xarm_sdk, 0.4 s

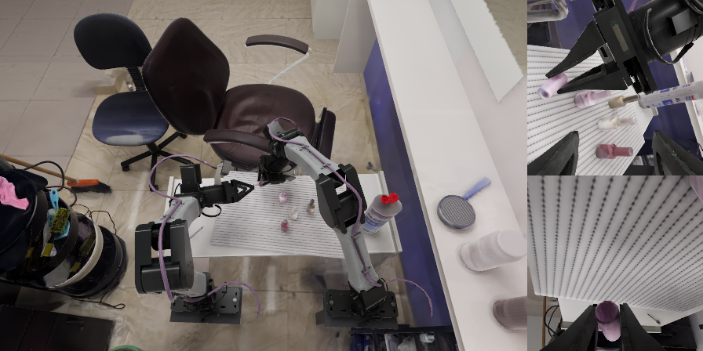R 380 74 72, -14 46 -88, -95 -32 -1, 15. L 316 118 146, 37 -86 -35, -31 -47 82, 51. Camera -82 35 974, 47 3 -88, 3 -100 -2
right.set_servo_cartesian([379.7, 74.4, 72.5, -179.5, 28.6, -71.4])
right.set_gripper_position(139)
left.set_servo_cartesian([316.4, 117.8, 146.1, 113.3, -26.2, 12.3])
left.set_gripper_position(486)

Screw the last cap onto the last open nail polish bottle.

right.set_servo_cartesian([365.7, 55.5, 107.1, -173.1, 37.4, -63.7])
right.set_gripper_position(0)
left.set_servo_cartesian([329.9, 104.5, 144.3, 113.1, -21.1, 13.6])
left.set_gripper_position(494)
